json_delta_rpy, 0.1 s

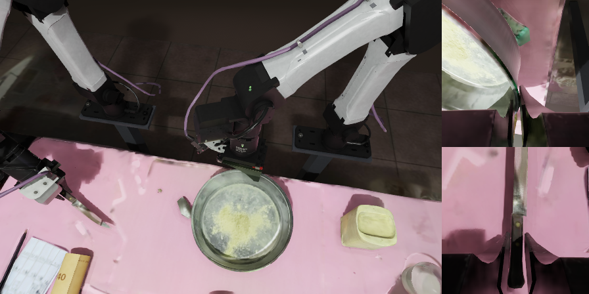R 272 -329 48, 23 53 -82, 92 -38 1, 17. L 158 108 71, 21 0 -98, -97 11 -21, 6. Camera 409 71 637, -48 -8 -87, -17 99 0

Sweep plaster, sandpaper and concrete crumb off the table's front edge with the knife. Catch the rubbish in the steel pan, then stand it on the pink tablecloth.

{"right": {"position": {"x": -4.4, "y": 5.7, "z": 2.1}, "rotation": {"roll": -0.9, "pitch": 0.1, "yaw": 1.2}, "grip": 0.00}, "left": {"position": {"x": -8.9, "y": -4.7, "z": -0.8}, "rotation": {"roll": -0.2, "pitch": 0.1, "yaw": -0.2}, "grip": 0.00}}
